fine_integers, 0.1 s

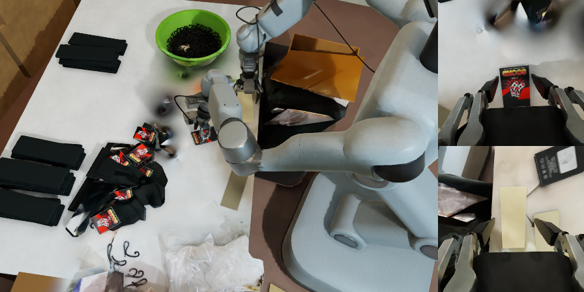R 479 -148 41, -10 17 -98, 86 51 0, 83. L 575 83 21, 14 15 -98, 75 -67 0, 68. Camera 151 695 1192, 24 -45 -86, -87 -49 1
47929,-14771,4131,-14756,-25763,-1518,8270,57516,8337,2073,-27816,-12443,-2855,6841

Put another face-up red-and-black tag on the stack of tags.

47904,-14769,4125,-14739,-25762,-1527,8186,57574,8339,2304,-27825,-12453,-2838,8192
